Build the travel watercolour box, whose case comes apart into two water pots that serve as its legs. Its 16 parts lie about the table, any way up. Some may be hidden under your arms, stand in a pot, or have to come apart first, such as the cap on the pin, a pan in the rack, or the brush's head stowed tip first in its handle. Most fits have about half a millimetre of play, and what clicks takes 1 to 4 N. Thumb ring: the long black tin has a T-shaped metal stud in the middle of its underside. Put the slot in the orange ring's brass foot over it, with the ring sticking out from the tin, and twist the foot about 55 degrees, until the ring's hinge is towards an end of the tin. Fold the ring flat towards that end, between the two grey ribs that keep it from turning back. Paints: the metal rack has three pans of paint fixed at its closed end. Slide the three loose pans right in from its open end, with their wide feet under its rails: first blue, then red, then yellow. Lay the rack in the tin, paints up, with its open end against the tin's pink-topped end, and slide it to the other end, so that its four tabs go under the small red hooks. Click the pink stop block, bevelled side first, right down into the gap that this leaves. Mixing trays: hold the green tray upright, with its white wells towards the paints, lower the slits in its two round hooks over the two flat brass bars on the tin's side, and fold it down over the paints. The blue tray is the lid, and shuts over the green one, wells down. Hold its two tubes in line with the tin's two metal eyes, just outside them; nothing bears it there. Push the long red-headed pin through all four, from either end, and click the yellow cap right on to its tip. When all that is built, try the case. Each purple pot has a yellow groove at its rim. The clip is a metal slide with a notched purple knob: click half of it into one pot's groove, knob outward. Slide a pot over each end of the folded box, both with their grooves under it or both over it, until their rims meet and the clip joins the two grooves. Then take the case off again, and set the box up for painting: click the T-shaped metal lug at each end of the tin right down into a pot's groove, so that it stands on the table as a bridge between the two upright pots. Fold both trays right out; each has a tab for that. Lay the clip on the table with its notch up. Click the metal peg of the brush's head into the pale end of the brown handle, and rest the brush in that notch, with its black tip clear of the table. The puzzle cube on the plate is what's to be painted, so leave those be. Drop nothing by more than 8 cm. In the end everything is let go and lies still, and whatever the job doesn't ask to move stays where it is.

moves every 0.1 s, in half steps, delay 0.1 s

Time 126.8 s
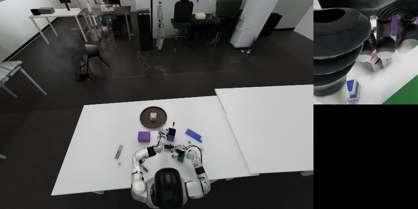C550 R531758336458586472557501418038e572736284 L513736363501600503518497598055e470705316

hold
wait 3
R496512500
R490524498
R492522497
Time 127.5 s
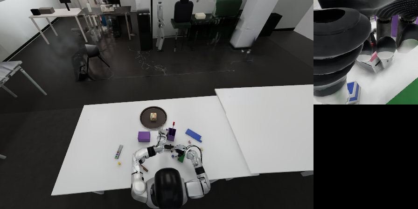C550 R530758337457586472557502418038e572737284 L513736363501600503518497598055e470705316

R492526493
R490526489
R492524488
R496516491
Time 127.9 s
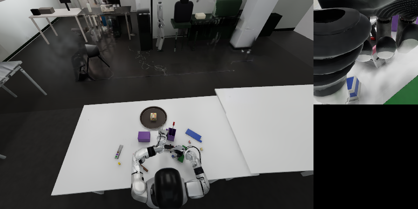C550 R529761336457586473557503418038e571737283 L513736363501600503518497598055e470705316

R499510494
R499508494498498496460
R497508495498498496460
R497508495498498496487
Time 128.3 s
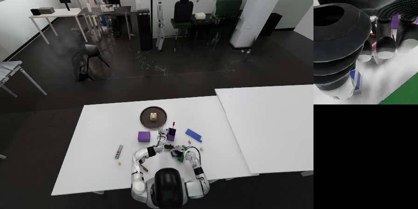C550 R529762336457586473557503418016e570737283 L513736363501600503518497598055e470705316

R499508494498498496487
R500508496498498496487
R500500496
R502492495
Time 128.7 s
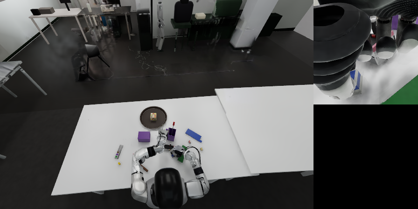C550 R528762336457586473557503418016e570737283 L513736363501600503518497598055e470705316

R502484495
R501478497
R500482500
R499486503
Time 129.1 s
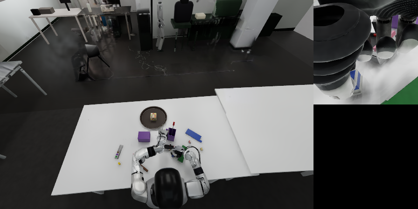C550 R529760335460587471558500419016e571737283 L513736363501600503518497598055e470705316

R499492503
R499492503
R499492503
R499492503
R499492503
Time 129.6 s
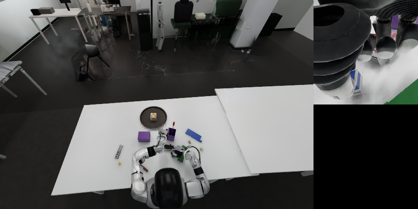C550 R529760335460587471558500418016e571737283 L513736363501600503518497598055e470705316

R501494502
hold
hold
hold
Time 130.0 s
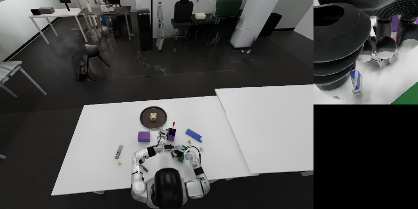C550 R529759335459587472558501418016e571737283 L513736363501600503518497598055e470705316

hold
L478504509501492497486
L454506516502486495486
L433508518505478491494
L428506513506476490500
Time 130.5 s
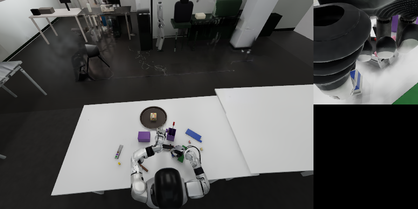C550 R529759335459587472558501418016e571737283 L507737365502600504512496599044e467706315

L437504509506478490500
L436502502508476489500
L430502499510472488500
L434500497509474491500
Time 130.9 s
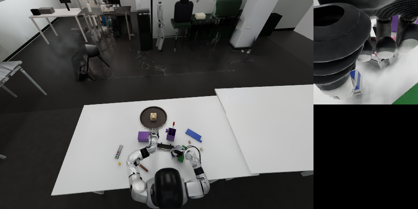C550 R529759335459587472558501418016e571737283 L494739366507600507496493600044e460709312

L437500494508474489500
L431502492510472488500
L437502491508474489500
L438498488509474491500
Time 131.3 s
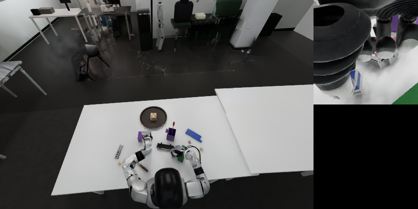C550 R529759335459587472558501418016e571737283 L481741365511599512479491597044e453712308

L432500485511472490500
L439500485509474491500
L439498485509474491500
L433500482510472488500
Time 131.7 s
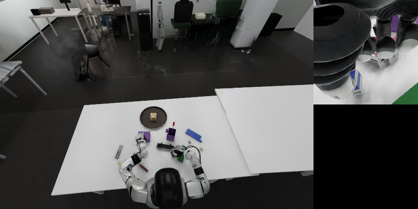C550 R529759335459587472558501418016e571737283 L470742362514597518462489592044e447715303

L439502481509474491500e481528462
L439500481511474490500
L432496480511472490500
L441498480509476491500
